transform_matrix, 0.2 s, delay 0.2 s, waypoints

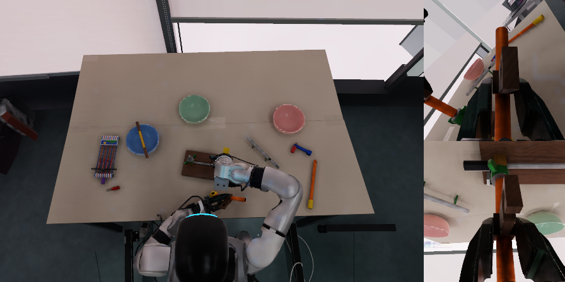R 326 -61 133, 49 -8 -87, 17 98 0, 20. L 198 -69 75, 35 -94 1, -63 -25 -74, 20. Camera -1 -8 1077, 39 -1 -92, -1 -100 0
right matrix: -0.857 0.173 0.485 0.326 0.151 0.985 -0.085 -0.061 -0.493 0.001 -0.870 0.133; gripper: 0.020
left matrix: -0.695 -0.625 0.354 0.198 -0.255 -0.245 -0.935 -0.069 0.672 -0.741 0.011 0.075; gripper: 0.020

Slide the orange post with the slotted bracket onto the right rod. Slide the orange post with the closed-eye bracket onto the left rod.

right matrix: -0.858 0.165 0.486 0.325 0.142 0.986 -0.084 -0.061 -0.494 -0.003 -0.870 0.130; gripper: 0.008
left matrix: -0.696 -0.626 0.352 0.198 -0.254 -0.243 -0.936 -0.069 0.671 -0.741 0.010 0.074; gripper: 0.007
